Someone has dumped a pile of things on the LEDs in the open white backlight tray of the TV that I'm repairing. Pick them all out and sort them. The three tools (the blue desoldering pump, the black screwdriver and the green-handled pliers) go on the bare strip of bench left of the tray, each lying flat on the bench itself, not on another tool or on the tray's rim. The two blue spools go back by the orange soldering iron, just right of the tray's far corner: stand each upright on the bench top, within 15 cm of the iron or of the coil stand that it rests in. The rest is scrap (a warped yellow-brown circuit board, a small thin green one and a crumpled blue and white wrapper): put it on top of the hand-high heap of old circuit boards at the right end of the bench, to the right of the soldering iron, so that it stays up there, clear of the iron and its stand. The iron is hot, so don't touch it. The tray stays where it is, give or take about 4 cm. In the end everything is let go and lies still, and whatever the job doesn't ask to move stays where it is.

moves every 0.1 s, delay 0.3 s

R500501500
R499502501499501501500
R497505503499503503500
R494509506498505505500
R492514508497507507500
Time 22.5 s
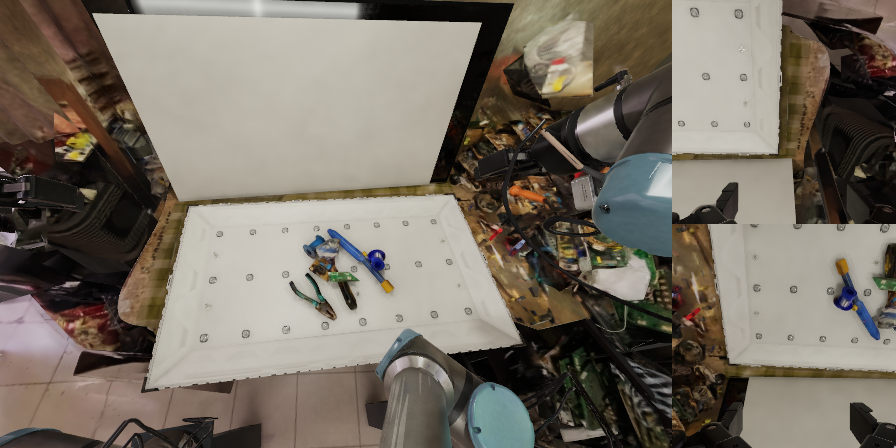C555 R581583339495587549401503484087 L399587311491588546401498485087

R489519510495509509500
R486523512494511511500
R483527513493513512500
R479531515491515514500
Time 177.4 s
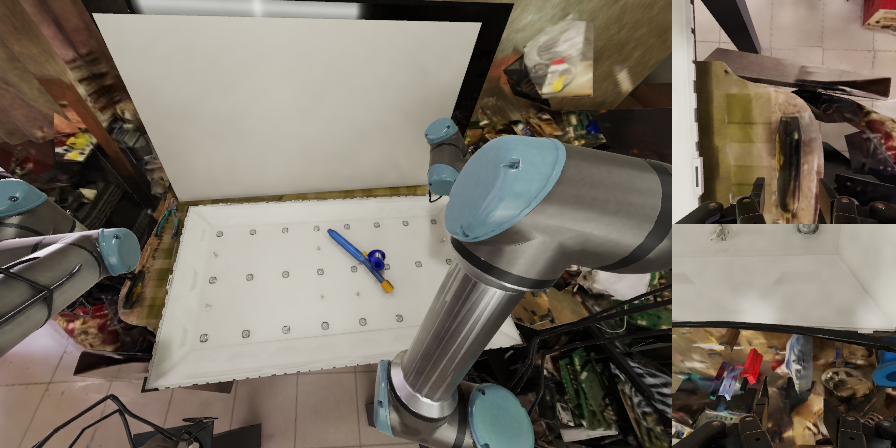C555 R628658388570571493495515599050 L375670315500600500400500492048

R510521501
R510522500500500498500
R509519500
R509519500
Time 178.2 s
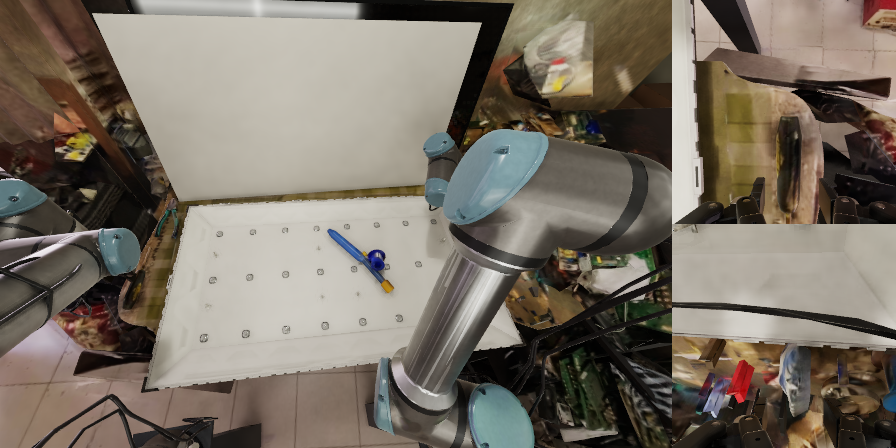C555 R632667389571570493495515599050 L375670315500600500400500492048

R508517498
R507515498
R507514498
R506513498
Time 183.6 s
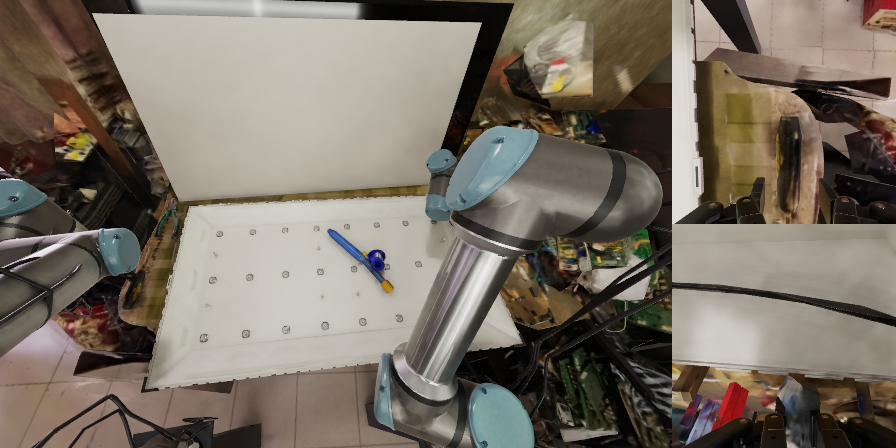C555 R638678387571570493495514599020 L375670315500600500400500492048

R494478500
R494477500
R494476500
R494476500
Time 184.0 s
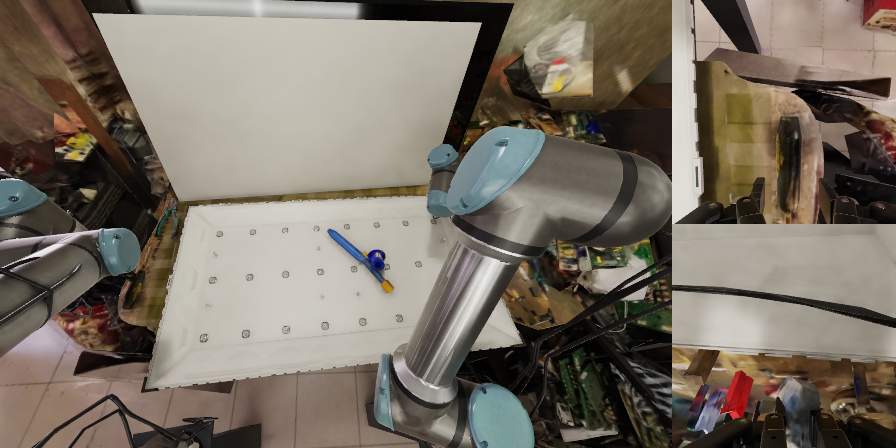C555 R637674386571570493495514599020 L375670315500600500400500492048

R494476500
R493476500
R493476500
R492476499
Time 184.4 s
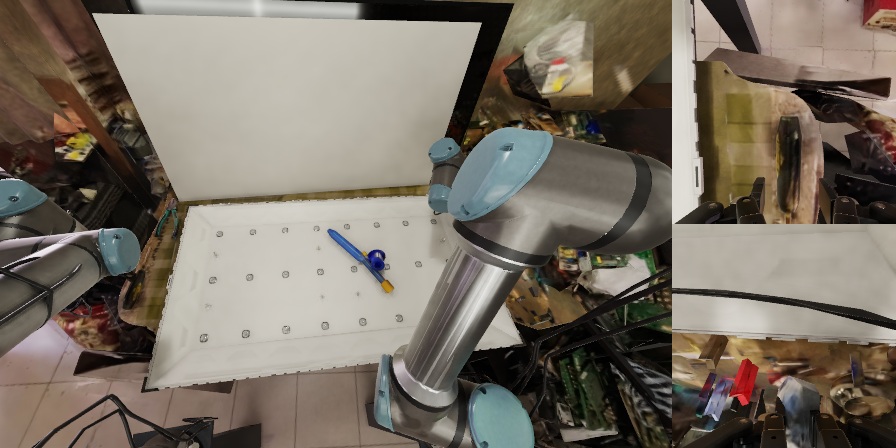C555 R636668386571570493495514599019 L375670315500600500400500492048

R492475499
R492475499
R492475499
R492475499
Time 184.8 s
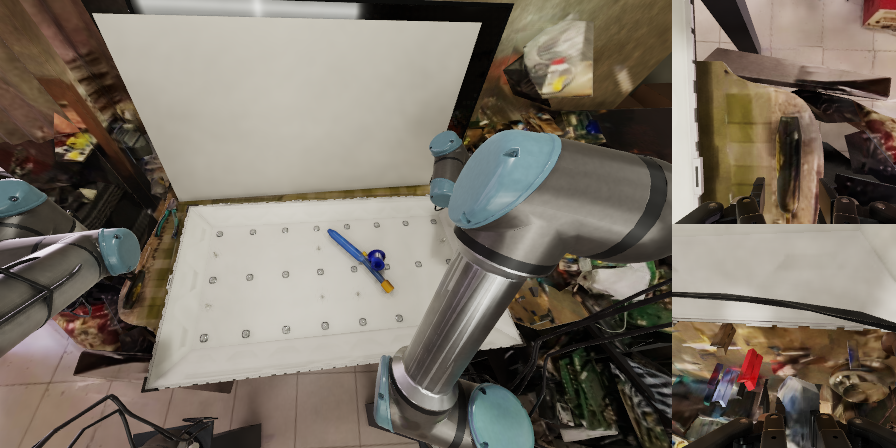C555 R634663386571570493495514599019 L375670315500600500400500492048

R493479499
R493479499
R493479499
R493478499
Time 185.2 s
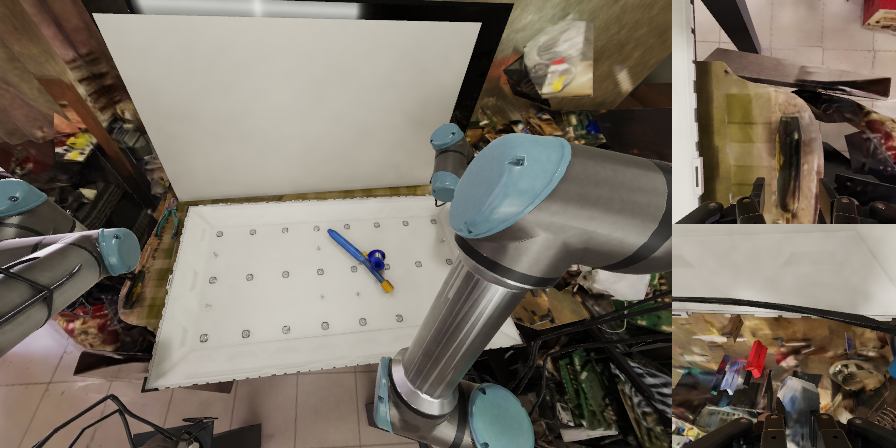C555 R633657385571570493495514599019 L375670315500600500400500492048

R493477499
R492476499
R492476499
R492476499
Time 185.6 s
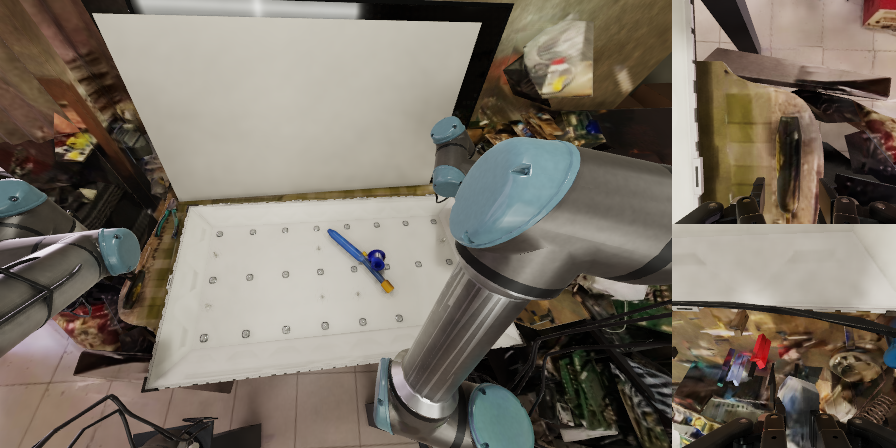C555 R631652385571570493495514599019 L375670315500600500400500492048

R493479499
R493479499
R493479499
R493478499
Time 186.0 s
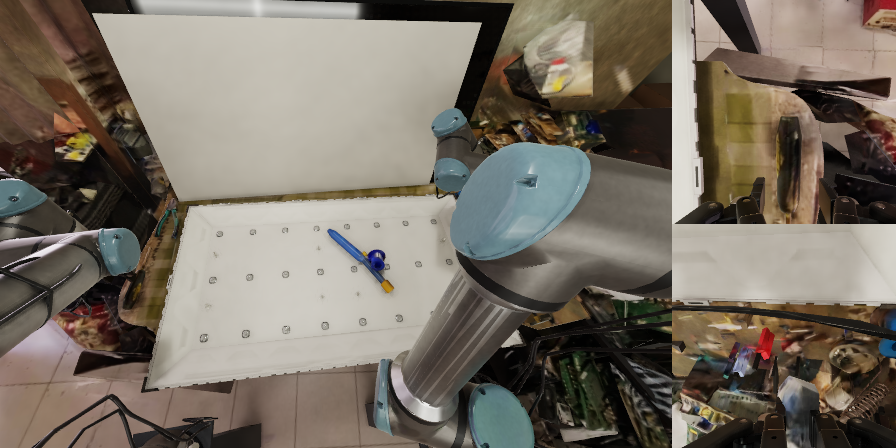C555 R630647384571570493495514599019 L375670315500600500400500492048

R492477499
R492476499
R492476499
R492475499
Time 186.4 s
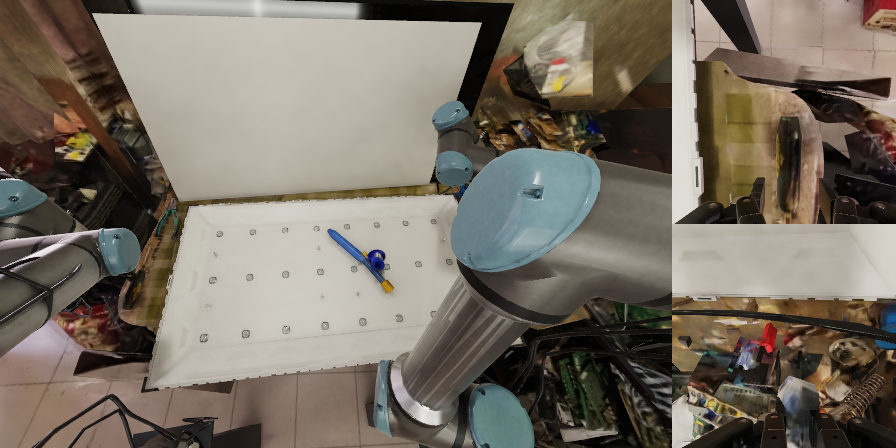C555 R628642384571570493495514599019 L375670315500600500400500492048

R493479499
R493479499
R493479499
R493478499
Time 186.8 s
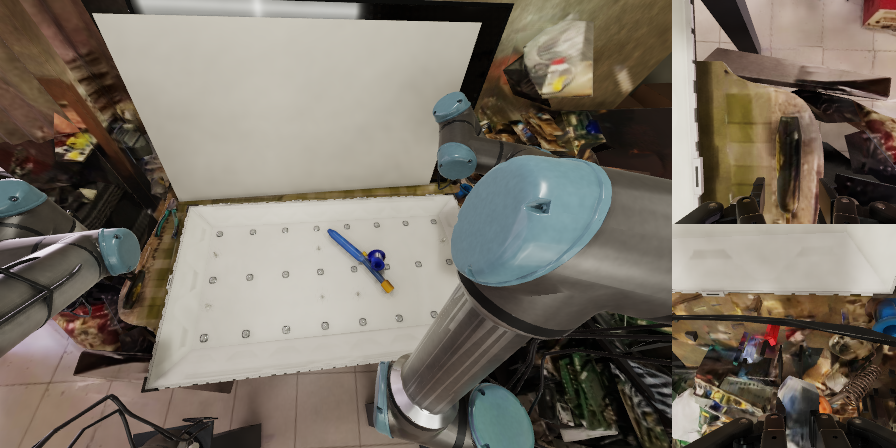C555 R626636384571570493495514599019 L375670315500600500400500492048

R492477499
R492476499
R492476499
R492475499
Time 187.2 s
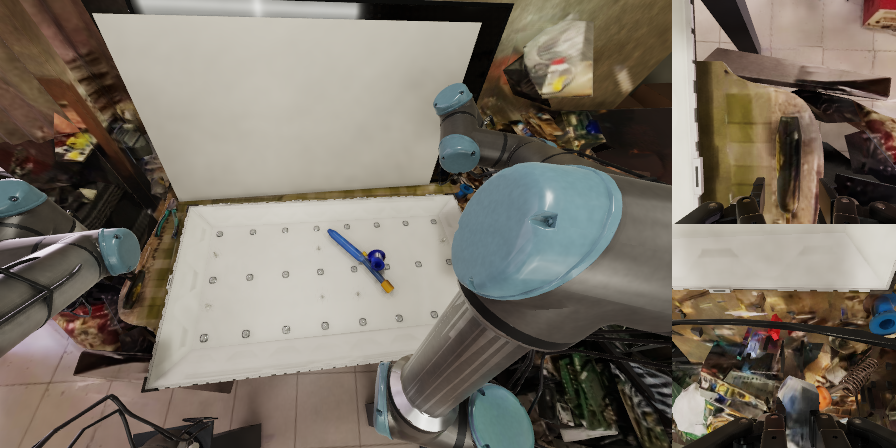C555 R625631383571570493495514599019 L375670315500600500400500492048

R494480499
R494480499
R493480499
R493479499
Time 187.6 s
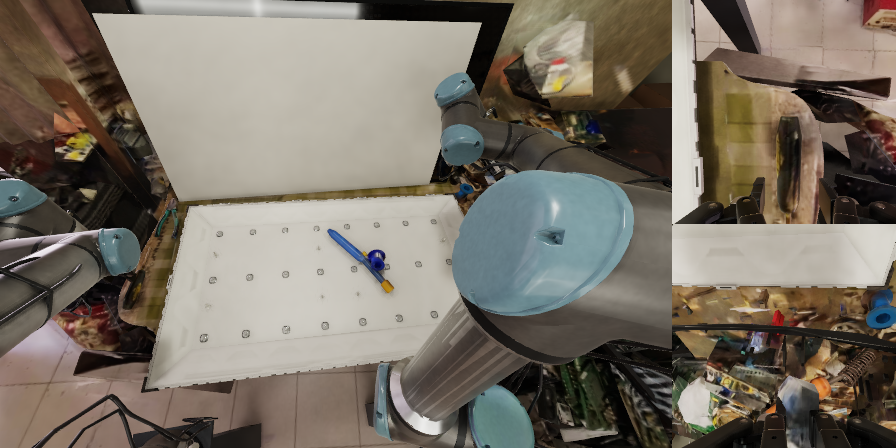C555 R623626383571570493495514599019 L375670315500600500400500492048

R493481499
R495486500
R497491500
R498494501
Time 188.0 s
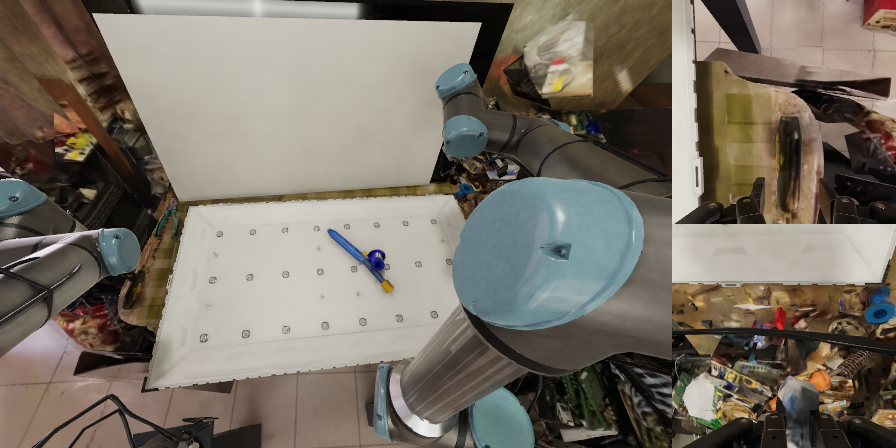C555 R622621382571570493495514599019 L375670315500600500400500492048

R499497501
R499498501
hold
hold
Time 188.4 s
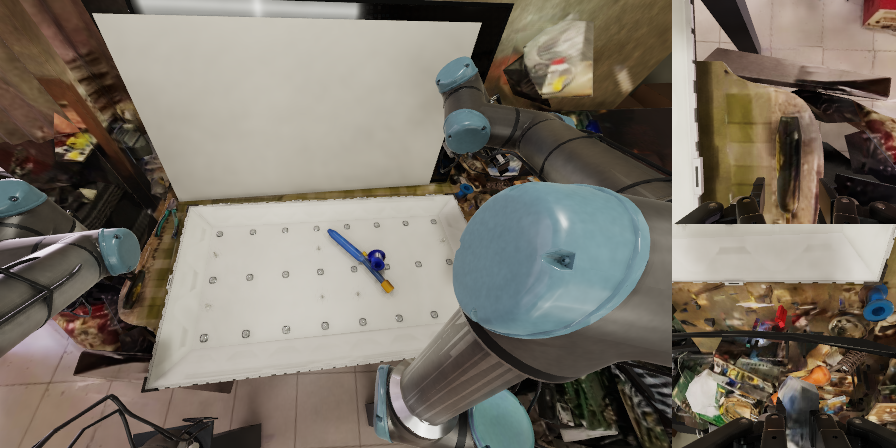C555 R621619382571570493495514599019 L375670315500600500400500492048

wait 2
R501501500498499501490
R503502501497498502490
R505503501495497503490
R508505502493495505490
R511507503491493506490
R514509503489491508490
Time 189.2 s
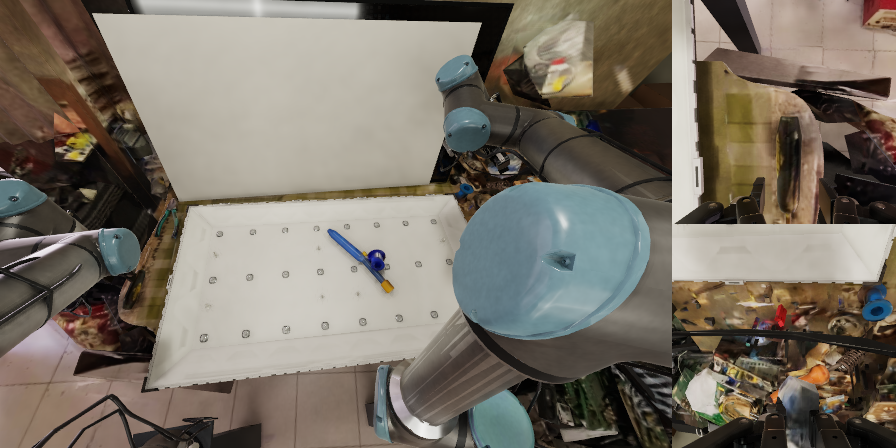C555 R621618382571570494494515599019 L375670315500600500400500492048

R516510504487490509490
R519511504486488511490
R521511505485486512490
R522512505484484514490
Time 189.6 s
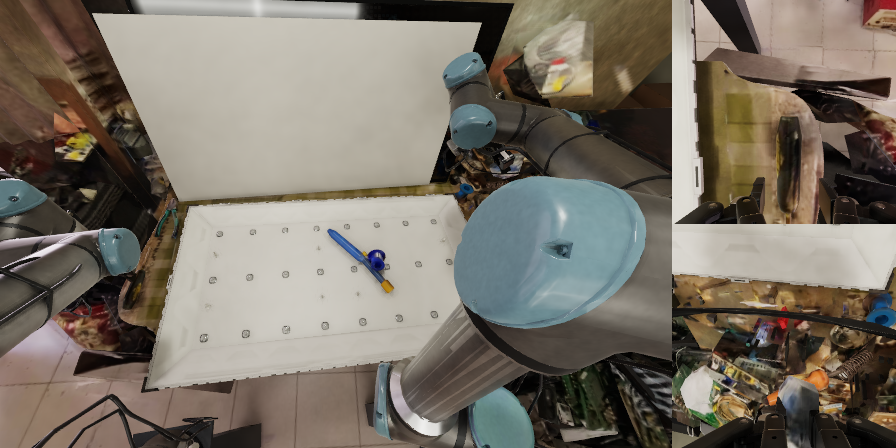C555 R623619383568573492488521597019 L375670315500600500400500492048

R524512506484482515490
R526513506484481516490
R527513506484479516490
R529512507484477517490
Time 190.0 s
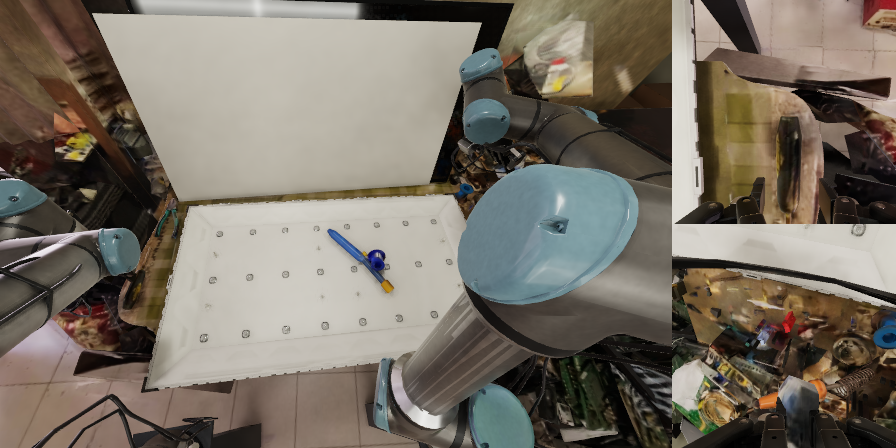C555 R627621384562578490475531592019 L375670315500600500400500492048

R530512507484476518490
R532512507485474519490
R533511507486472519490
R534510507488471519490
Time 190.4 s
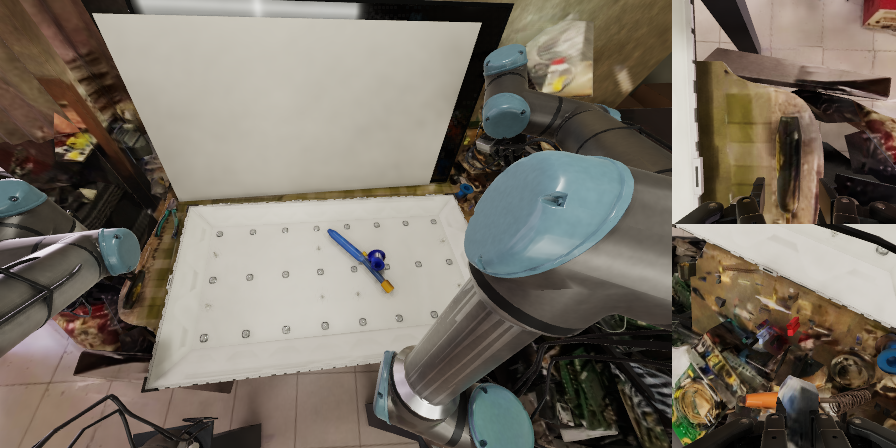C555 R634624386553584489455539581019 L375670315500600500400500492048

R535510507489470519490
R536509507491468519490
R538508506492467519490
R539506506494466519490
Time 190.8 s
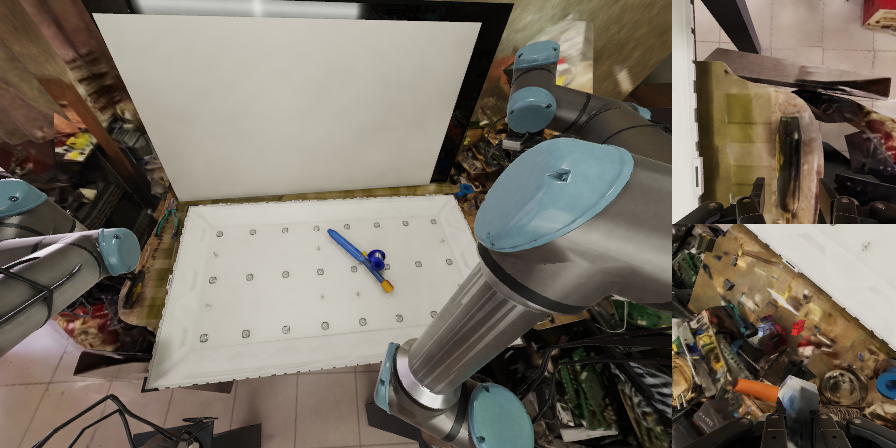C555 R641626388542590489433539563018 L375670315500600500400500492048

R539505506496466518490
R540504505497466518490
R540503505499465516490
R541501504501465515490
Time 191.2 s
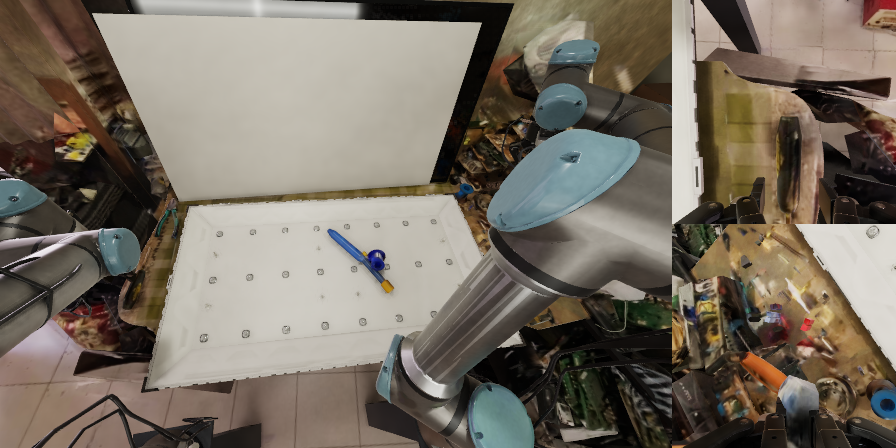C555 R650628390530595492413530539018 L375670315500600500400500492048

R541500504502465514490
R541499503504465513490
R541498503505466512490
R541497502506467510490
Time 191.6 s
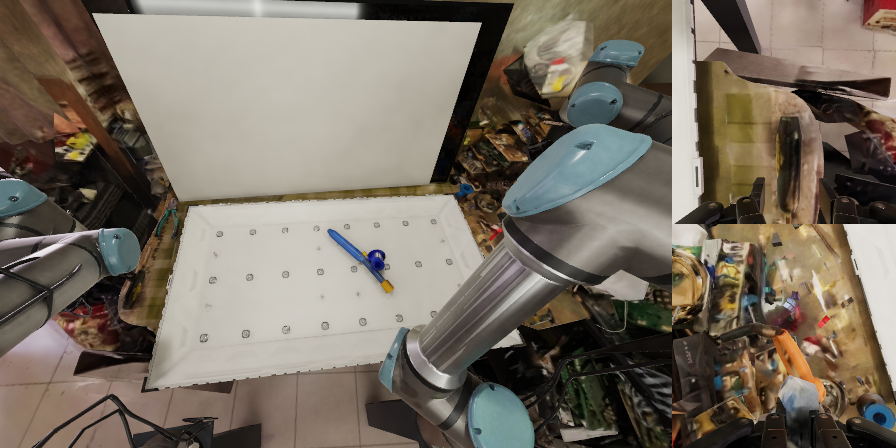C555 R659628391518598497402518511018 L375670315500600500400500492048

R541496501508468509490
R540495501508469508490
R539494500509470506490
R538494499510471505490
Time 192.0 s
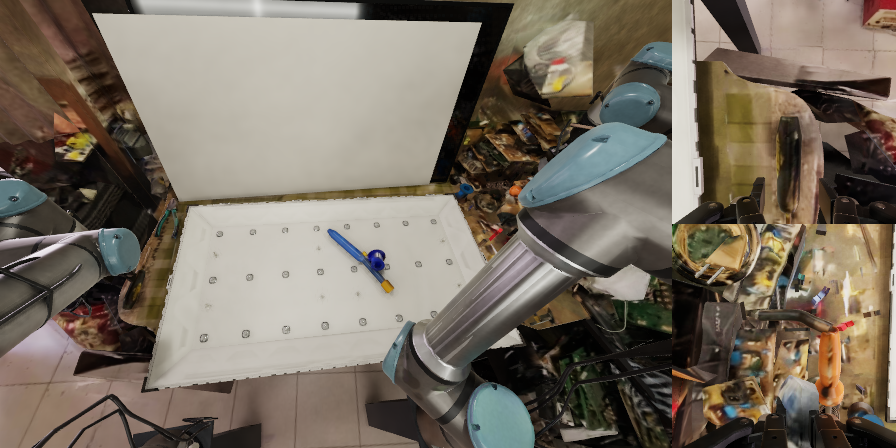C555 R669627392507600504402508483018 L375670315500600500400500492048

R536494498510473504490
R534493498510475503490
R532493498510477502490
R530494497509479501490
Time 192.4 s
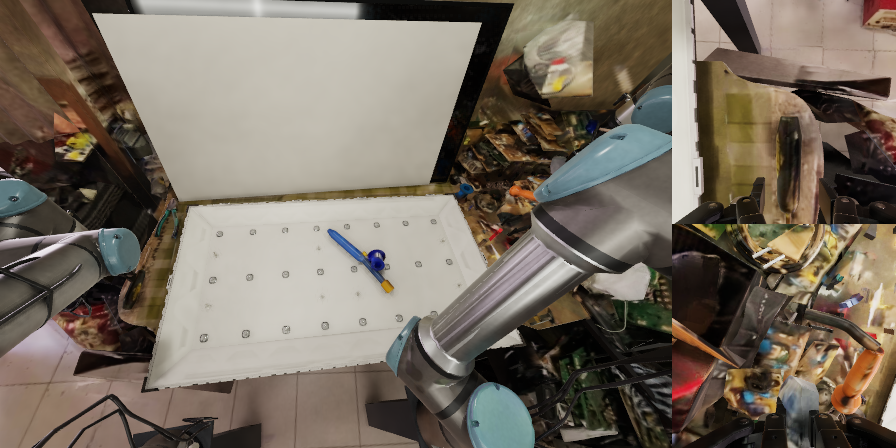C555 R678626392499599512409504459018 L375670315500600500400500492048

R528494497509481501490
R525495497508483500490
R522495497507486500490
R519496497506488500490
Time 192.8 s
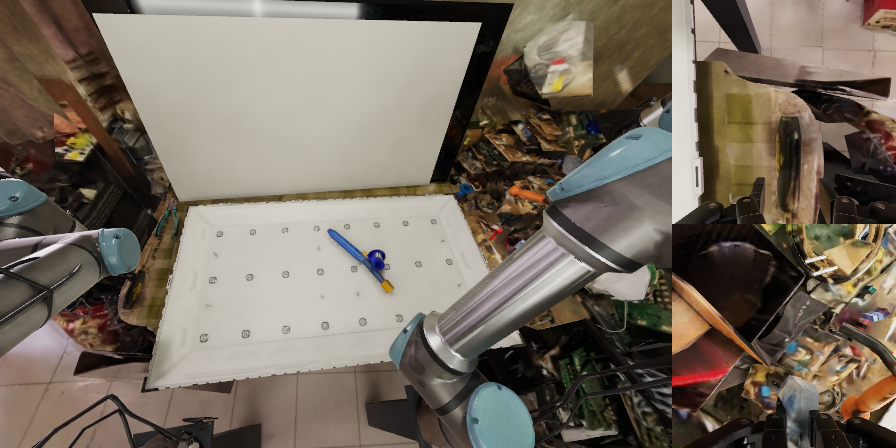C555 R685624392494598520419507442018 L375670315500600500400500492048

R515497498504491500490
R511499498503494500490
R507500499502496500490
R505501499
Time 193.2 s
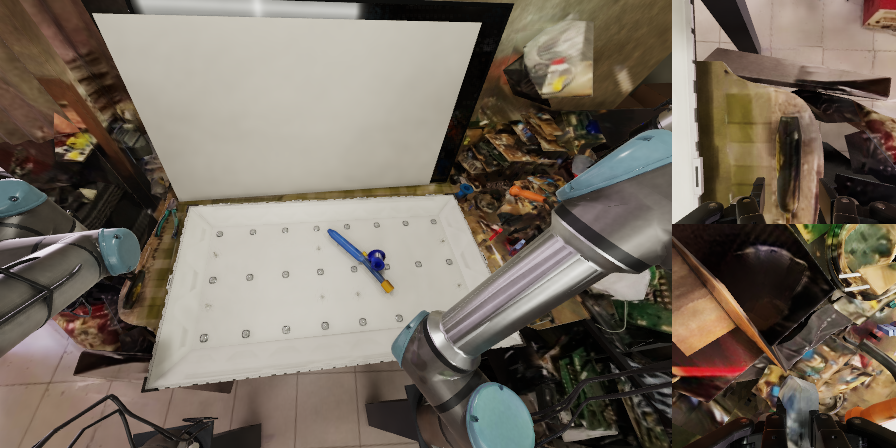C555 R691622392491596525427510433018 L375670315500600500400500492048

R503501499
R502502499
R502502499
hold
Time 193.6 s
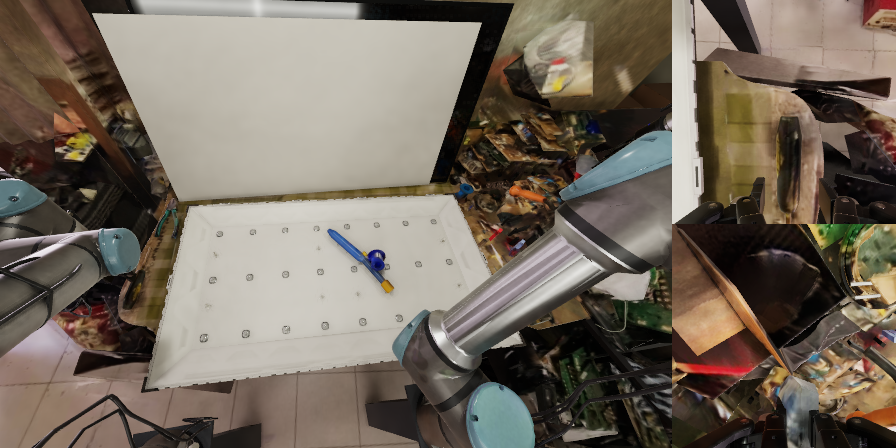C555 R693621391490596526430512430018 L375670315500600500400500492048

hold
hold
hold
hold
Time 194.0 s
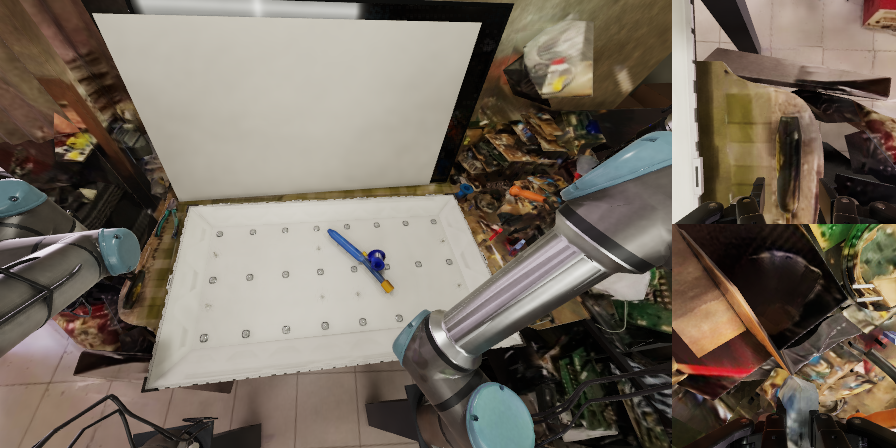C555 R693622391490596527430512430018 L375670315500600500400500492048

hold
R499503506
R498505511
R498507516
R498507520
R498509521
R499510522
R499511521
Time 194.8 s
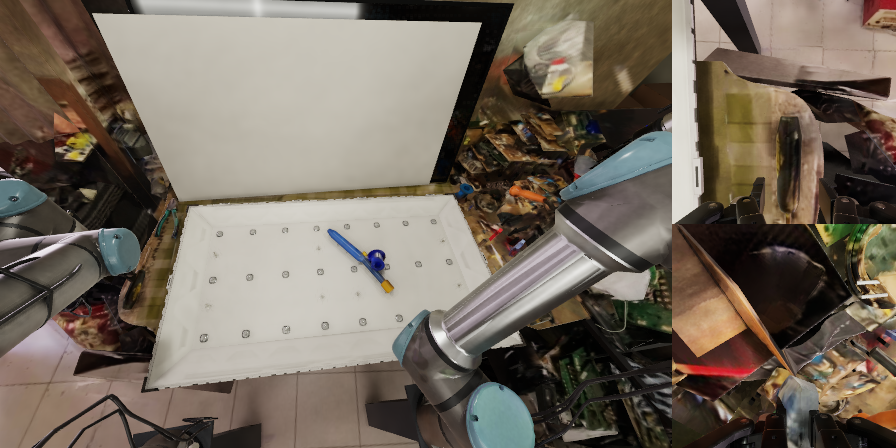C555 R693623393490596526430512430018 L375670315500600500400500492048

R499511520
R499510518
R499510514
R499511511
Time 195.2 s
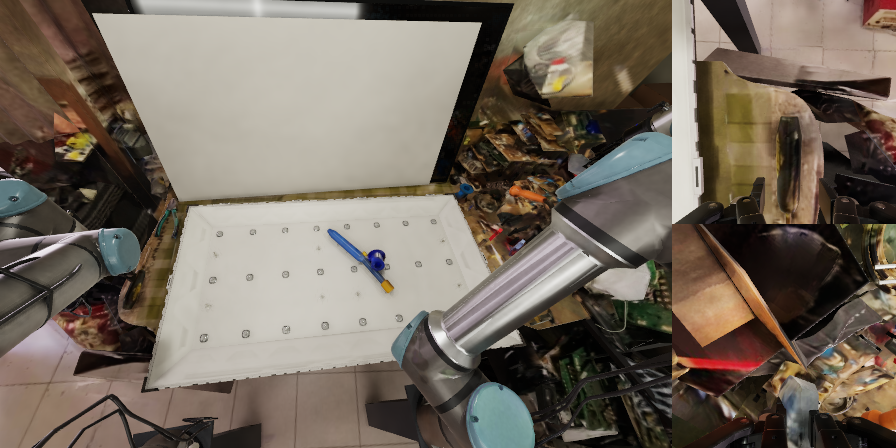C555 R693626398490596526430512430018 L375670315500600500400500492048

R499511508
R499511506
R499512504
R499512503
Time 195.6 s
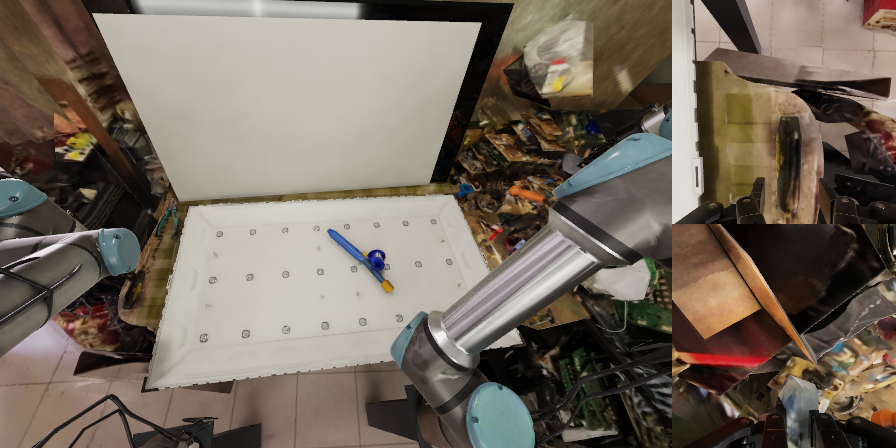C555 R692629401490596526430512430018 L375670315500600500400500492048

R499511502
R499510501
R499509501
R499508501
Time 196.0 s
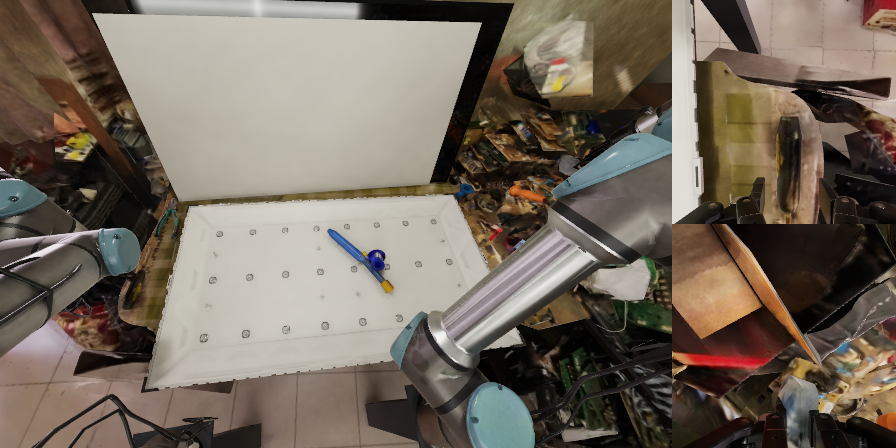C555 R692632402490596527430512430018 L375670315500600500400500492048

R499507501
R499506501
R499505501
R499505500
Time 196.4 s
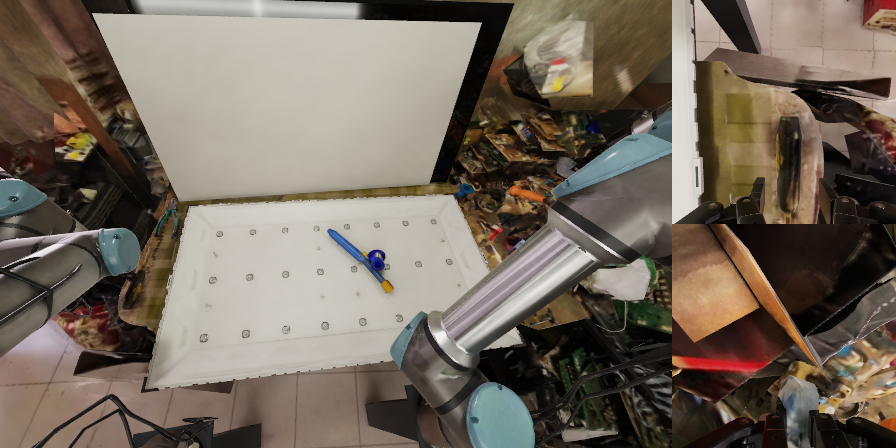C555 R692634402490596527430512430018 L375670315500600500400500492048

R499505500
R499504500
R499504501
R500503501
